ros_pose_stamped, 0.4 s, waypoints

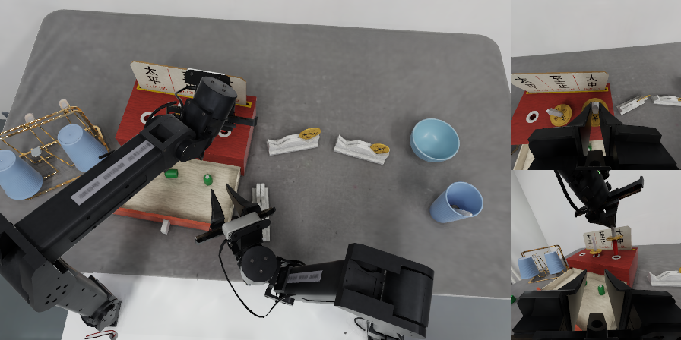R 242 59 155, 88 48 -2, 46 -86 -20, 32. L 410 71 224, 74 -10 -66, -13 -99 2, 10. Camera -1 -8 876, 38 0 -92, 5 -100 2
right_pose: {position: {x: 0.2424, y: 0.0590, z: 0.1549}, orientation: {x: -0.707, y: -0.104, z: -0.657, w: 0.240}}
right_gripper: {position: 0.0322}
left_pose: {position: {x: 0.4100, y: 0.0714, z: 0.2243}, orientation: {x: 0.910, y: -0.054, z: 0.409, w: 0.033}}
left_gripper: {position: 0.0098}

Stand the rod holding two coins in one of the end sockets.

right_pose: {position: {x: 0.2424, y: 0.0590, z: 0.1550}, orientation: {x: -0.707, y: -0.103, z: -0.658, w: 0.239}}
right_gripper: {position: 0.0336}
left_pose: {position: {x: 0.4136, y: 0.0715, z: 0.2192}, orientation: {x: 0.911, y: -0.052, z: 0.409, w: 0.031}}
left_gripper: {position: 0.0000}
